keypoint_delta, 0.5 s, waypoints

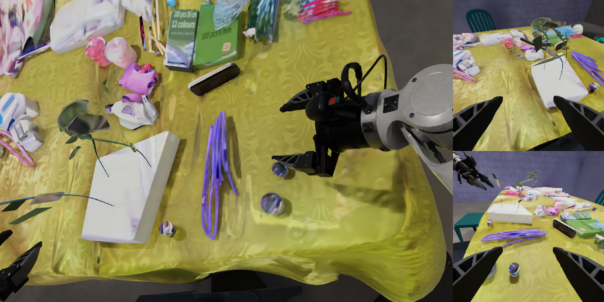R -136 589 261, -90 39 19, 20 -1 98, 82. L -641 562 112, 27 59 76, 94 0 -33, 82. Camera 704, -35 86 36, 93 37 0

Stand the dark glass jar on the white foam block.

R498562484515517477497520480
